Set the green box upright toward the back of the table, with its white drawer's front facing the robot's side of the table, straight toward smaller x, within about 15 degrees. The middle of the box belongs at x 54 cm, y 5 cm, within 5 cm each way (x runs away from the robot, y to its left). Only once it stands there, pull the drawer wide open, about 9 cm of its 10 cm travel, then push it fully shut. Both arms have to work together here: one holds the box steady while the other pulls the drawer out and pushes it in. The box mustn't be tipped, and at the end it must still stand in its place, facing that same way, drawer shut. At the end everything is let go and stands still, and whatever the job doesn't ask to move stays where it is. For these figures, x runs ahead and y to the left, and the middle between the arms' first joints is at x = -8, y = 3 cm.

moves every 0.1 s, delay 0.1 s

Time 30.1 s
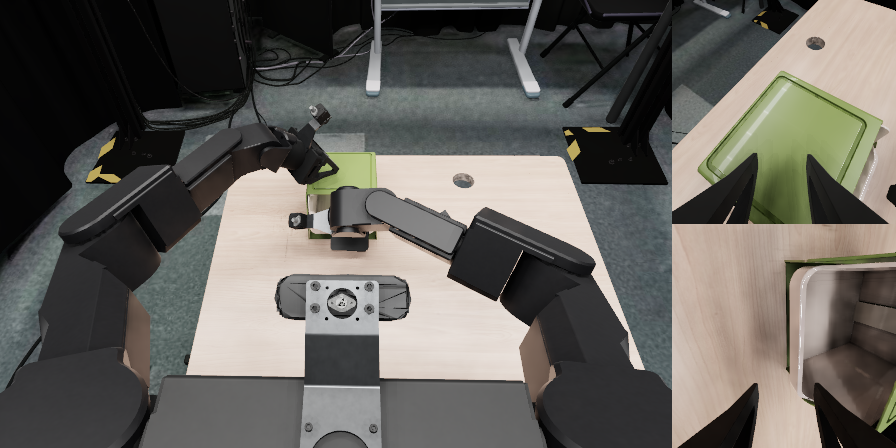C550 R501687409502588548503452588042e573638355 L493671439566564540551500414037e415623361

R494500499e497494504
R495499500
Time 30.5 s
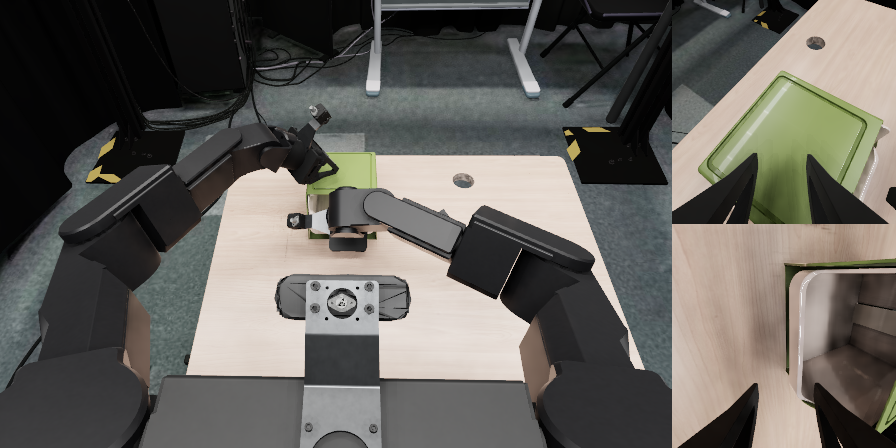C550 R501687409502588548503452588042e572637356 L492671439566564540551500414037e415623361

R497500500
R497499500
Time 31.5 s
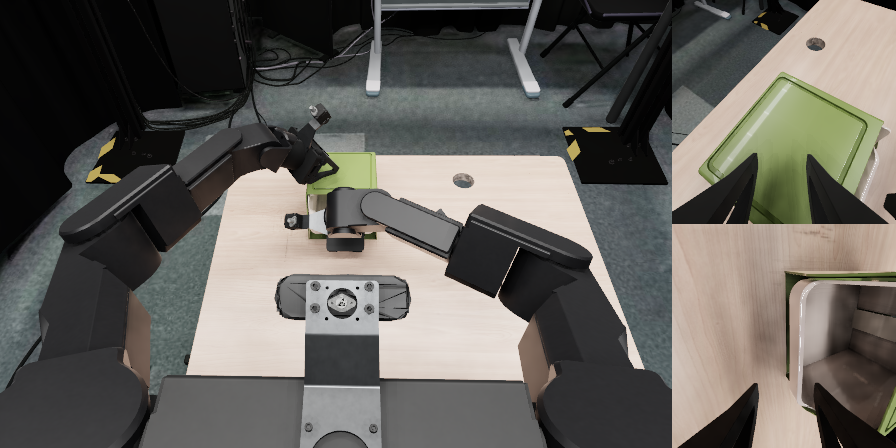C550 R499687409501588548503452588042e571637357 L493671440566564540551501414037e416623361

R502515515 L499510498
R504513512 L499509498
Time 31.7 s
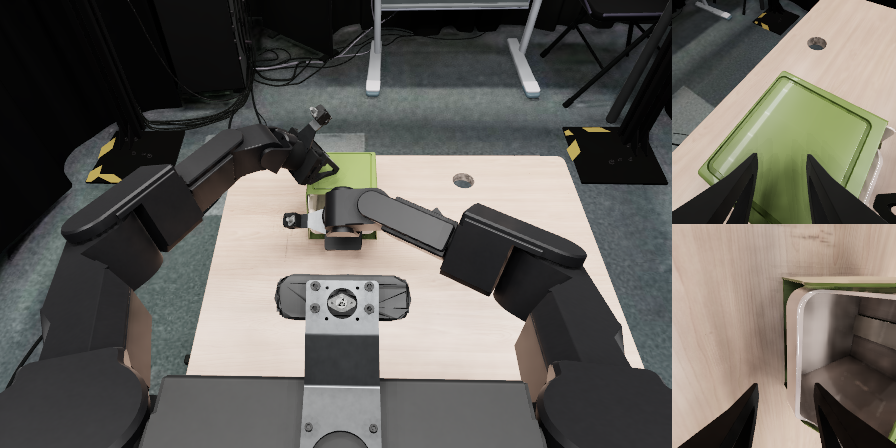C550 R498690412500588548503452588042e569637357 L493672440566564540551501414037e416623361

R504511509 L499509498
R503509508 L500509498
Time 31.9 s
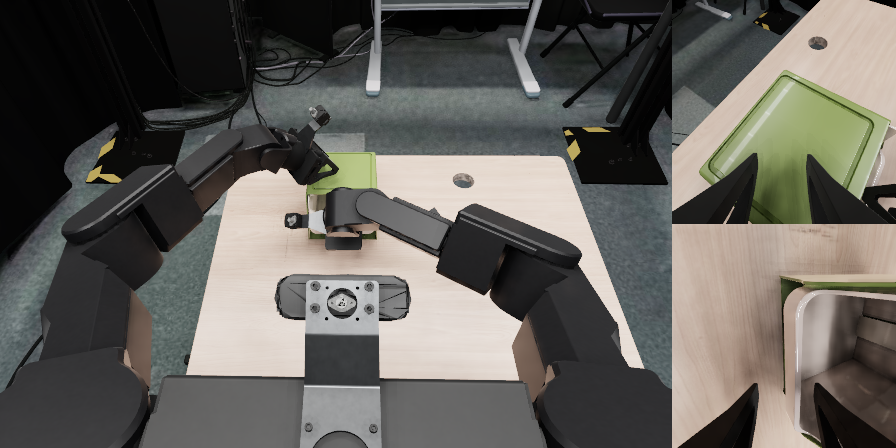C550 R498693414501588548503452588042e568637357 L492672440566564540551501414037e416623362

R503509507 L500510497
R503506505 L500509497
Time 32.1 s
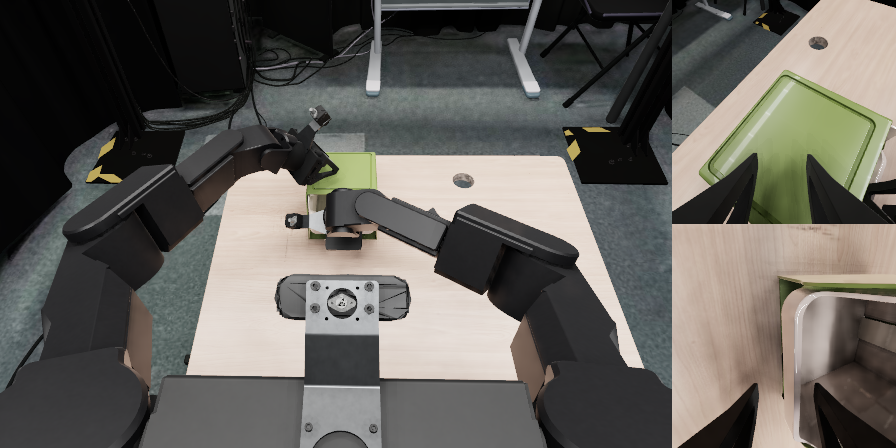C550 R498694415501588548503452588042e567637358 L493672441566563541551502414037e417623362

R503505505 L500510496
R502506505 L500512496
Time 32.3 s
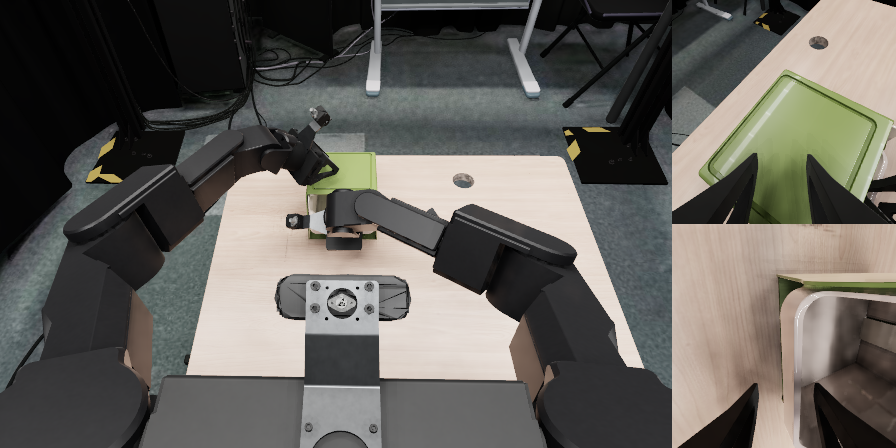C550 R499695416501588547503453588042e566637358 L493673441566563541551502414037e417623362

R502506505 L499513496
R502504503 L499514496
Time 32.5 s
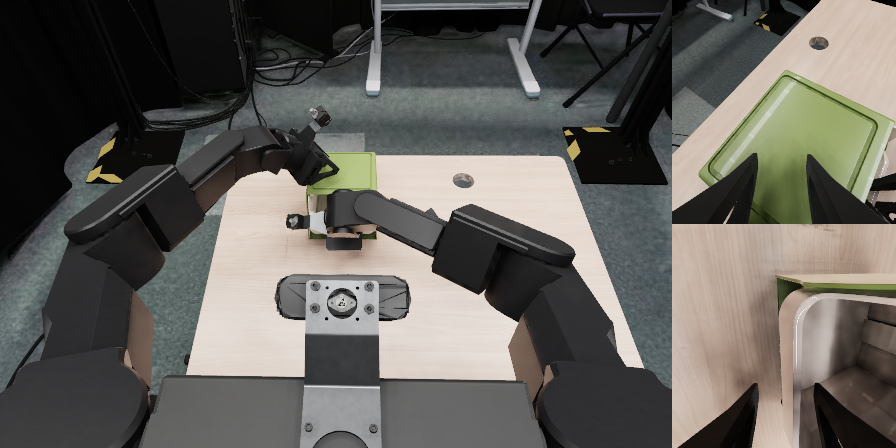C550 R498696416501588548503452588042e566637358 L493673441566563541551502414037e417623362

R502502502 L499515495
R502501501501500499460 L499514495
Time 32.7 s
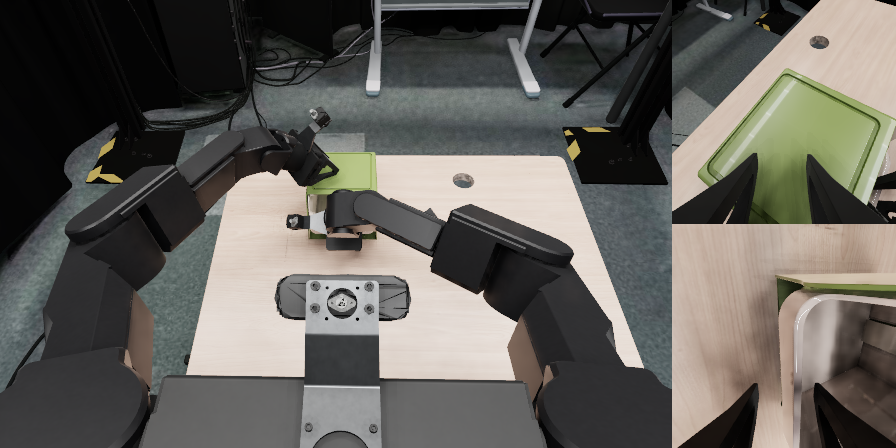C550 R499697416501588547503453588042e566637358 L492674441566563541551502414037e417624362

R502501501501500499460 L500512495
R502501501501500499474 L500510496
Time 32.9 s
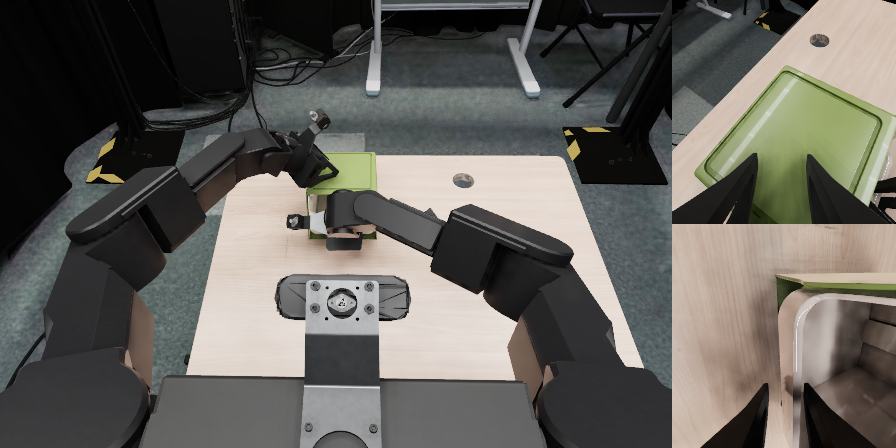C550 R499697417501588548503452588020e566637358 L492674441566563541551502414037e417624362

R501501500501500500487 L500510495
R501501500500500500487 L500510495
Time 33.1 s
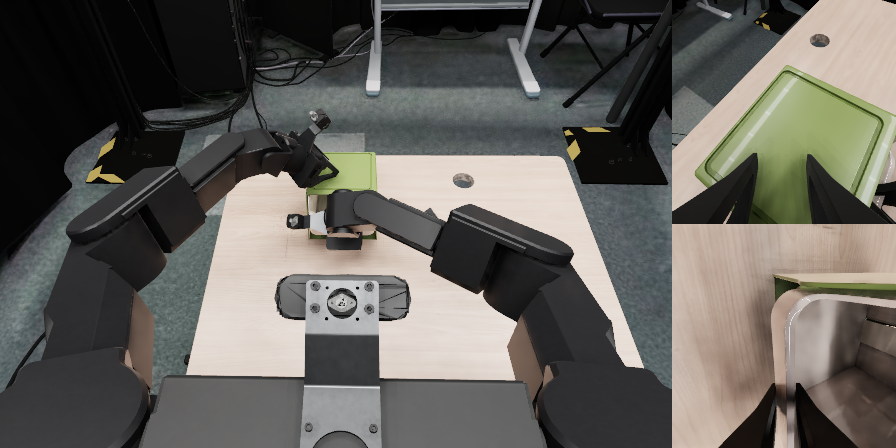C550 R499696417501588548503452588014e566637358 L492674441566563541551502414037e417624362

R501502499500500500487 L500510495
L500509495
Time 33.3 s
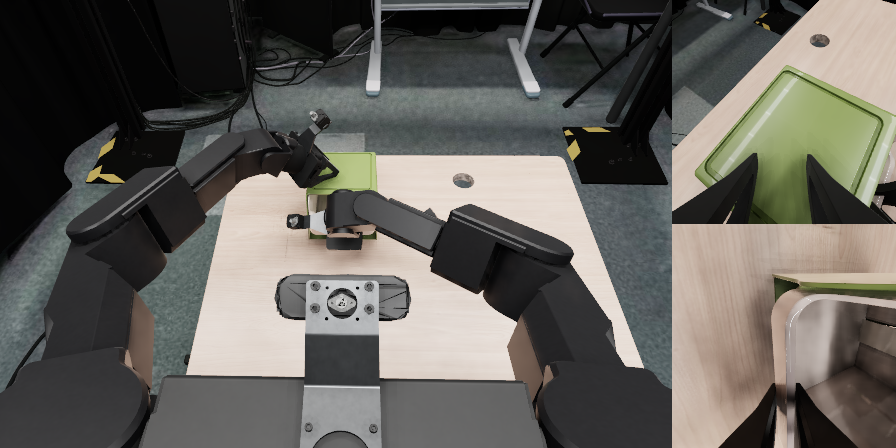C550 R499696417501588548503452587014e566637358 L493674441566563541551502414037e417624362

L500509496
L500509495
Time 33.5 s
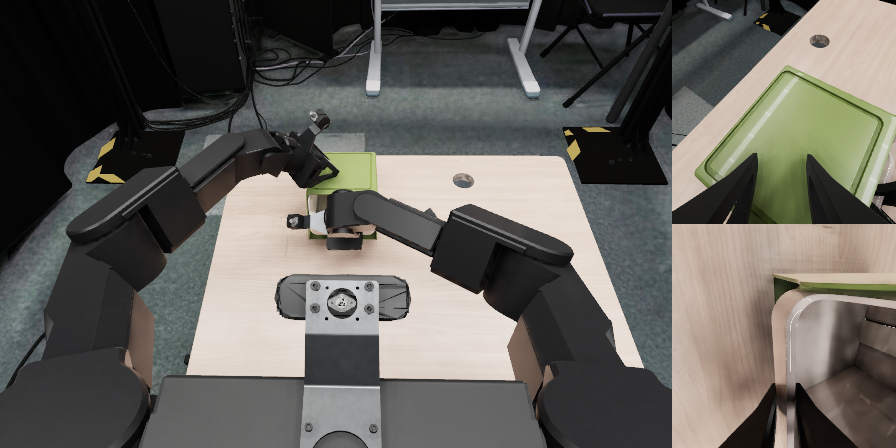C550 R499696417502587549503451587014e566637358 L493674441566563541552502414037e417624362

L500509496
L500509496
L500509496
R502501500 L500509496
L500509496
L500509496
R500501495 L500509496
R500501491 L500509496
R499501480 L500509496
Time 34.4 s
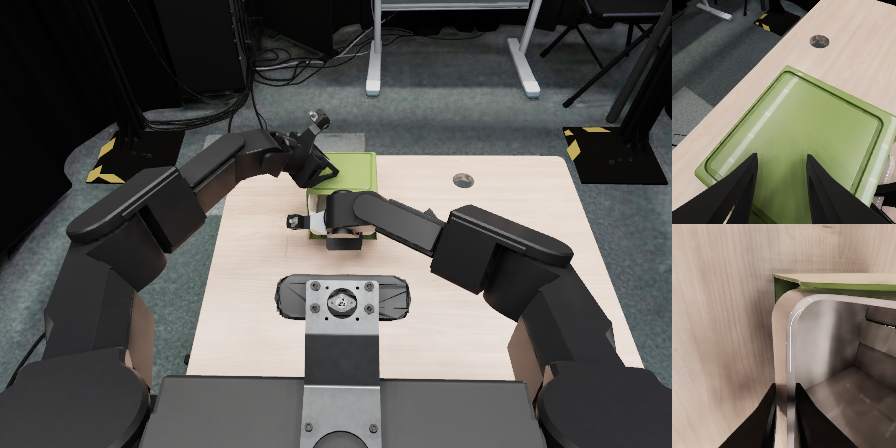C550 R499696416502587549503451587014e566637358 L493674441566563541552502414037e417624362

R500501471 L499509496
R499501465 L500509496
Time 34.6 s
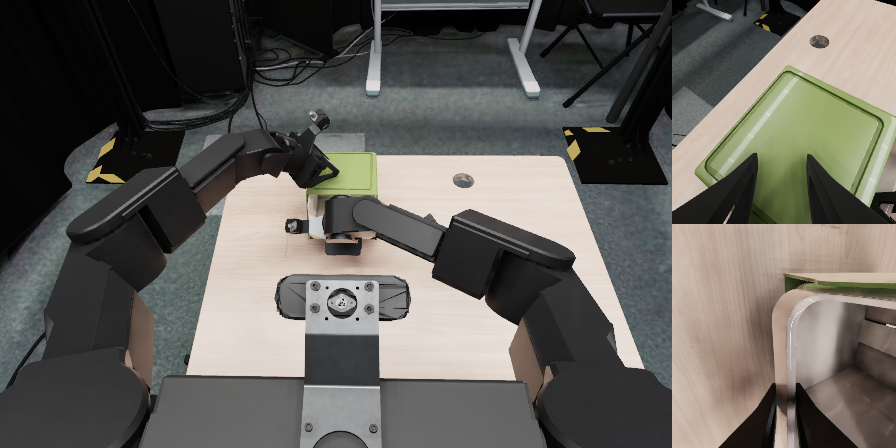C550 R498696411503587549503451587014e568640356 L493674441566563541552502414037e417624362

R499501467 L500509496
R500502477 L500509496
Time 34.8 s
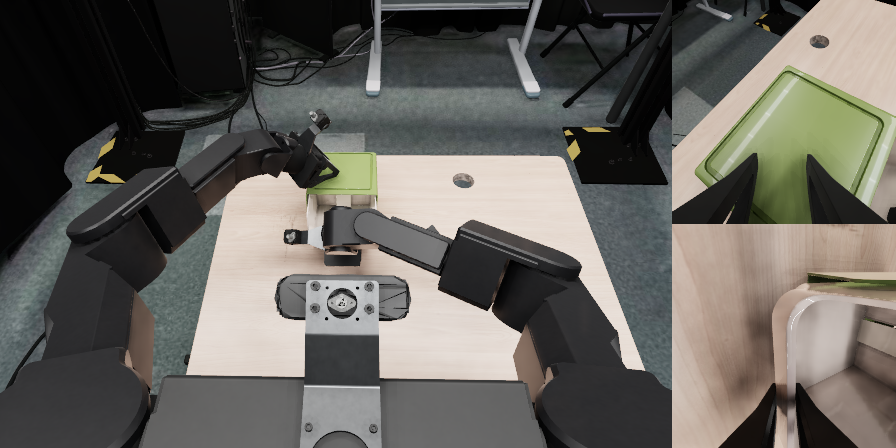C550 R498696407503587549503451587014e569641355 L493674441566563541552502414037e417624362

R500502481 L499509496
R500502482 L500509496
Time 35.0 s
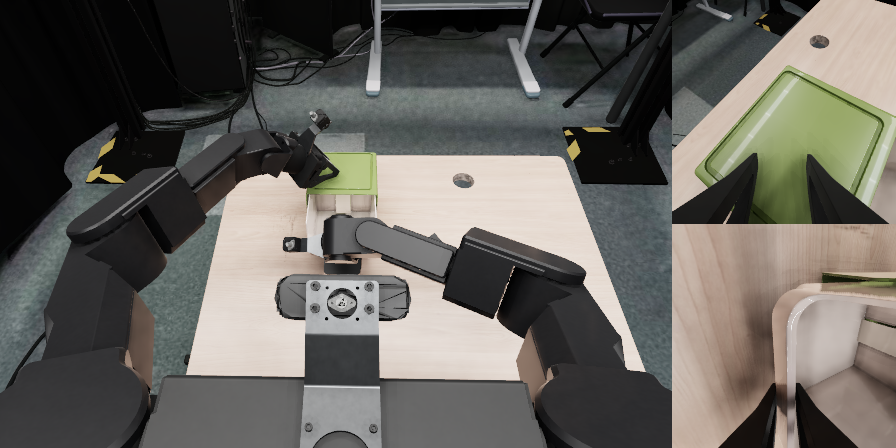C550 R498696403502587549503451587014e571643353 L493674441566563541552502414037e417624362

R500501481 L499509496
R500501485e506498499 L499509496
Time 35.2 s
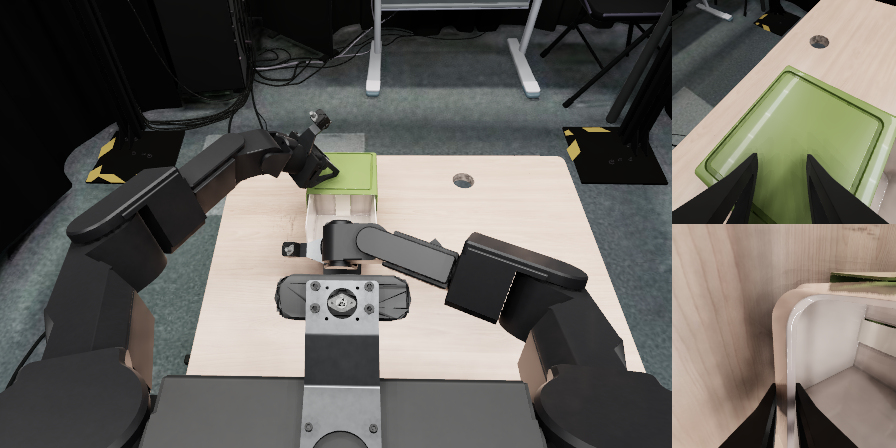C550 R498696400502587549504451587014e572644352 L493674441566563541552502414037e417624362

R500501487e505496501 L499509496
R502500489 L499509496
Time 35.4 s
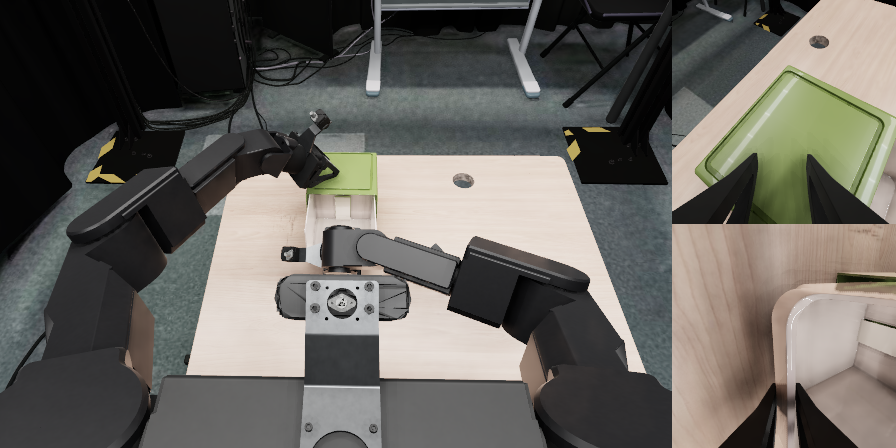C550 R498696398502587549504451587014e572645352 L493674441566563541552501414037e417624362

R502500491 L499509496
R501500490 L499509496
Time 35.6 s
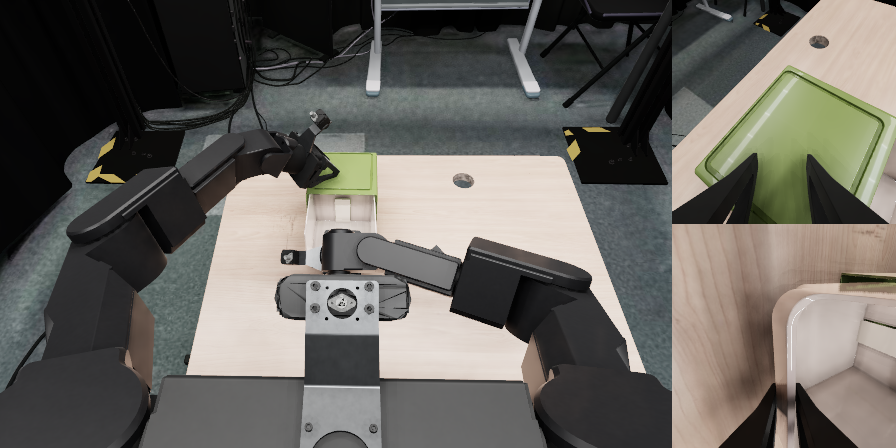C550 R498696396502587550504450587014e573644352 L493674441566563541552501414037e417624362

R501500489 L499509496
R501500491e503494503 L499509496
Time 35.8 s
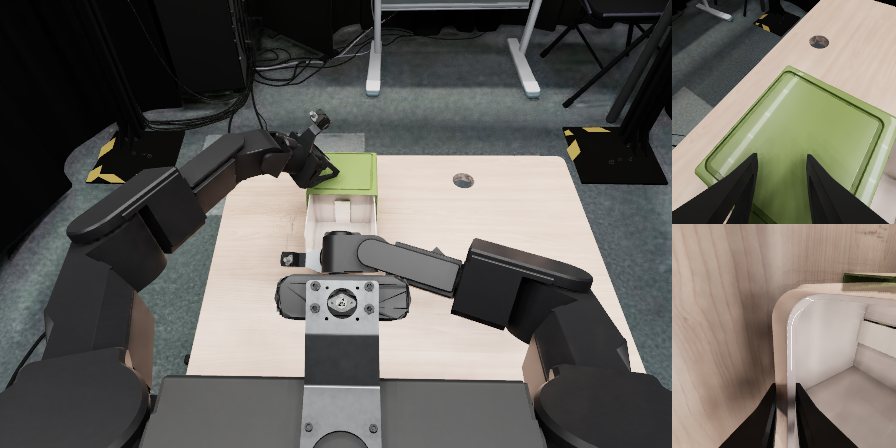C550 R498696395502587549504450587014e573644352 L493674441566563541552501414037e417624362

R501500494e503492504 L499509496
R502501497 L499509496
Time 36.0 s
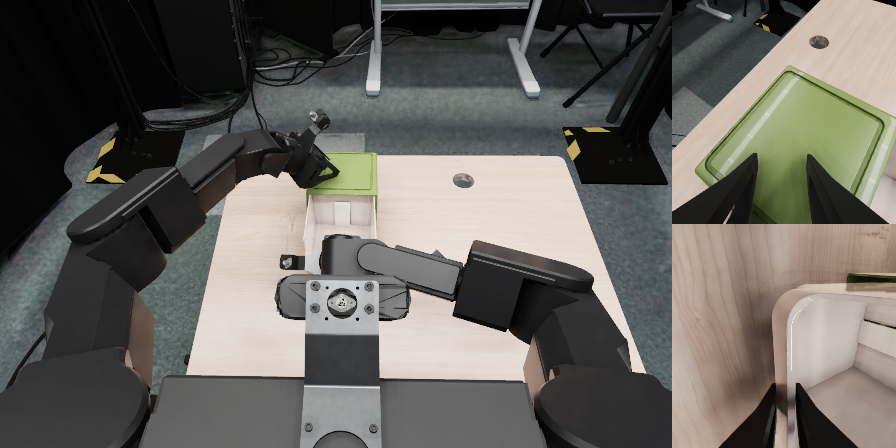C550 R497696394502587549504451587014e573644352 L493674441566563541552501414037e417624362

R502500499 L499509496
R502501498 L499508496
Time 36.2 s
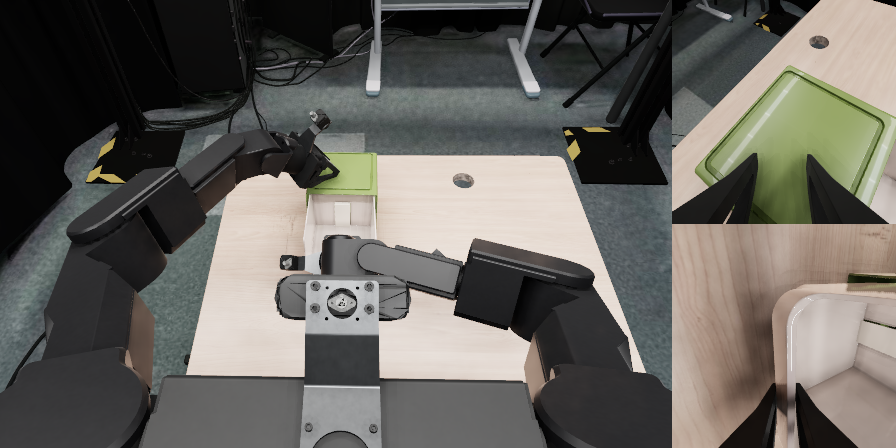C550 R497696393501587549504451587014e573643352 L493674441566563541552501414037e417624362

R503501498 L499509496
R502501498 L499509496
R502501499 L499509496
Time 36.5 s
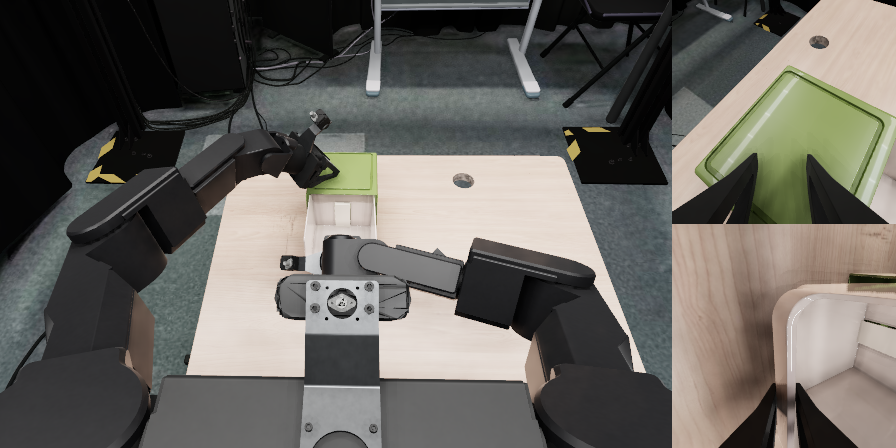C550 R497696393501587549504451587014e574643352 L493674441566563541552501414037e417624362

L499508496
L499509496
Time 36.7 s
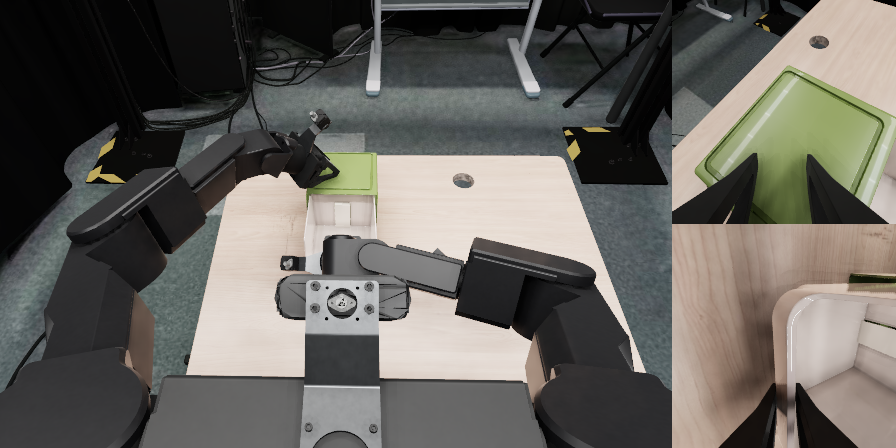C550 R498696393501587549504451587014e574643352 L493674441566563541552501414037e417624362

R501501504 L499509496
R501500508 L499509496
R500500518 L499509496
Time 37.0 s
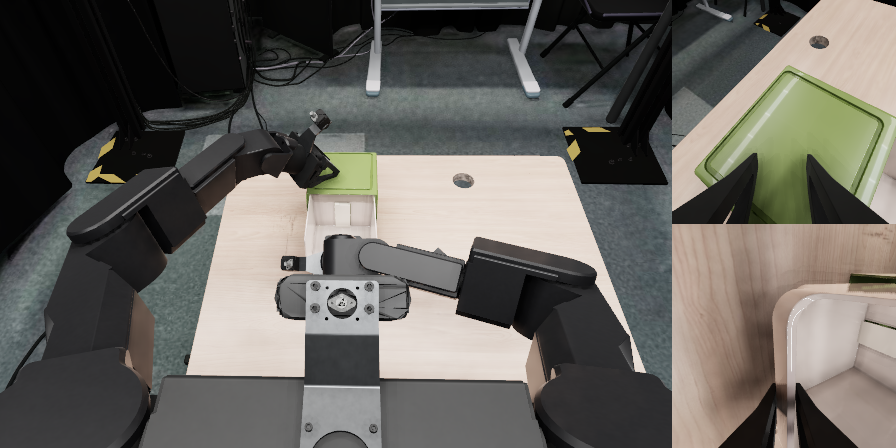C550 R498696393501587549503451587014e574642352 L493674441566563541552501414037e417624362

R499500528 L499509496
R500500534e487483513 L499509496
